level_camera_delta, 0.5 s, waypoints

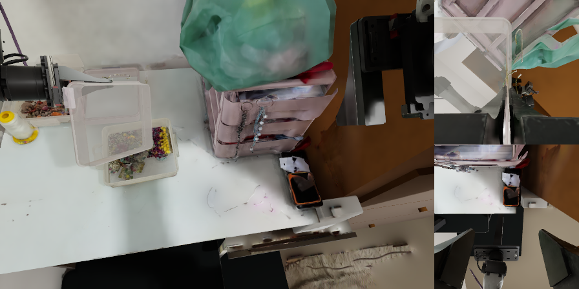R 220 245 189, -7 87 49, 99 -2 16, 87. L -172 365 310, 89 31 34, -4 -68 74, 3. Camera 564, 7 88 47, 100 -8 0

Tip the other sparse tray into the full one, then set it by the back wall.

R500500500 L502507494489501492497
